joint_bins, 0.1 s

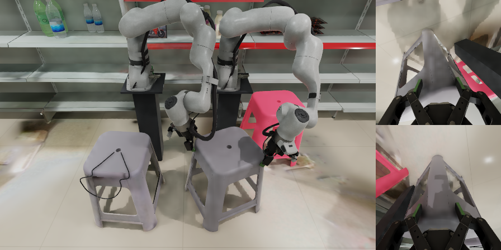R joints 73 -81 136 -103 68 135 -74, -472 -422 439, 12 25 -96, -91 41 -1, 86. L joints 86 -75 138 -116 115 122 69, -361 -71 443, 12 -36 -93, 95 -22 21, 86. Camera -1276 -33 1349, 77 0 -64, 0 -100 0

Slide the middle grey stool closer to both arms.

128 128 128 128 128 128 128 255 128 128 128 128 128 128 128 255
